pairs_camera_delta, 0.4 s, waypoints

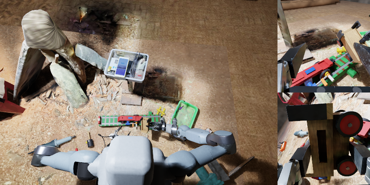R 81 271 1344, -91 -9 41, 42 -26 87, 57. L -97 286 1241, 59 -66 47, 80 55 -23, 74. Camera 1568, 0 -40 -92

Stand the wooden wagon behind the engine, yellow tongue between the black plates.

R: position x=-47 y=-19 z=-23 rotation rx=-5.4 ry=-7.4 rz=+15.6 grip=-42 | L: position x=+0 y=+1 z=+0 grip=+1
